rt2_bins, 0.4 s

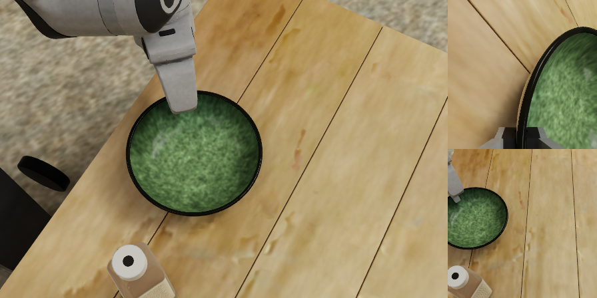R 344 245 54, 29 -39 -87, 53 -69 49, 8. Camera 561 -105 791, -15 37 -92, 93 37 0

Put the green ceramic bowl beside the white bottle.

0 127 127 128 128 128 128 253
